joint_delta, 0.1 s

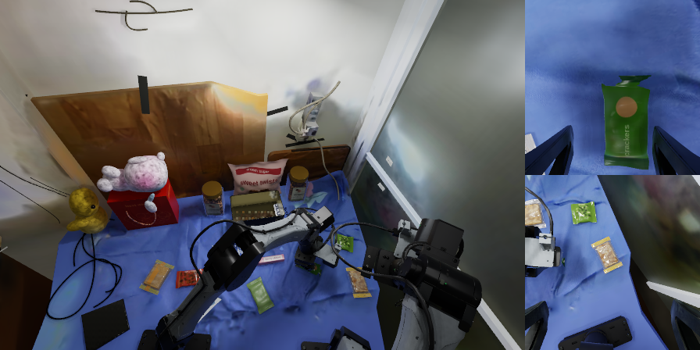R joints -28 54 83 -90 0 -10, 149 -307 305, 43 -21 -88, -32 -94 7, 98. L joints -51 133 107 -53 14 59, 277 -177 38, -7 -29 -96, -93 36 -4, 66. Camera -84 5 864, 67 1 -74, 6 -100 3

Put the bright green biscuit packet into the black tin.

L493514481509495483495
